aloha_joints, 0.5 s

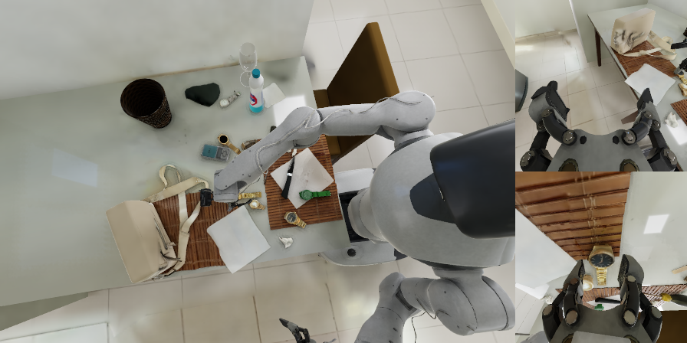R joints -5 -79 3 -42 -5 35 79, 548 -139 27, 0 -1 -100, -6 -100 1, 60. L joints 83 -84 -122 -128 51 -32 -63, 456 339 248, 93 -26 -27, -27 -96 -1, 121. Camera 459 14 1021, -2 -24 -97, -99 13 -1
[1.448, -1.471, -2.132, -2.229, 0.893, -0.567, -1.106, 1.00, -0.083, -1.371, 0.058, -0.727, -0.091, 0.613, 1.382, 0.50]

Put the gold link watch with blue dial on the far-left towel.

[1.448, -1.471, -2.132, -2.229, 0.893, -0.567, -1.106, 1.00, -0.064, -1.370, -0.030, -0.725, 0.026, 0.614, 1.323, 0.23]
